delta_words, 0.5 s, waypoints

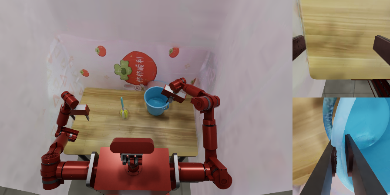R 194 1113 716, -17 98 13, -91 -21 37, 9. L -444 1115 564, 0 100 2, 100 0 -1, 94. Camera 1264, 2 83 56, 100 -2 0

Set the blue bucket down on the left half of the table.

R right 2 up 5 near 1 tipaway 0 close 9 L right 0 tipaway 0
